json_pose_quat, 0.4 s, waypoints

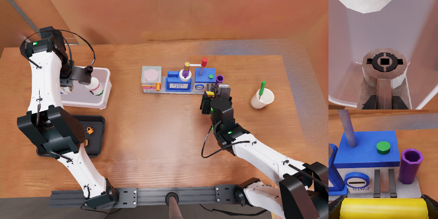R 382 -165 128, 89 -7 -45, -8 -100 -2, 63. L 448 433 160, 11 36 -93, -99 1 -11, 14. Camera 68 36 801, 35 0 -94, -3 -100 -1
{"right": {"position": [0.382, -0.165, 0.128], "rotation": [0.016, 0.851, -0.040, 0.523], "gripper": 0.063}, "left": {"position": [0.448, 0.433, 0.160], "rotation": [0.171, -0.696, 0.692, 0.091], "gripper": 0.014}}

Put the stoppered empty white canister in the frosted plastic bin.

{"right": {"position": [0.381, -0.165, 0.119], "rotation": [0.019, 0.858, -0.028, 0.512], "gripper": 0.023}, "left": {"position": [0.458, 0.444, 0.114], "rotation": [0.125, -0.697, 0.700, 0.094], "gripper": 0.000}}
